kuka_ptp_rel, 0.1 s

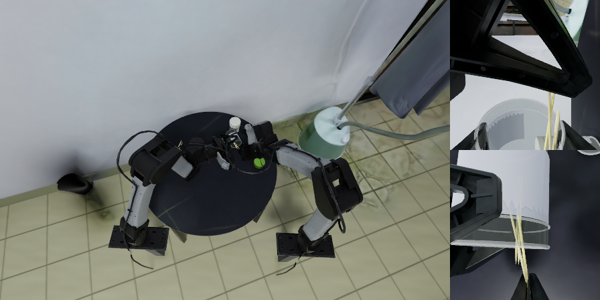R joints 29 97 58 -15 -17 14, 344 -61 87, 35 54 -77, 44 -82 -37, 2. L joints -34 124 47 73 25 90, 379 -33 107, 51 -86 -5, -5 3 -100, 48. Camera -159 5 962, 50 0 -87, 4 -100 2

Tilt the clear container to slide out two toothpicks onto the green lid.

R: GRIP(0.0)
L: GRIP(42.9)
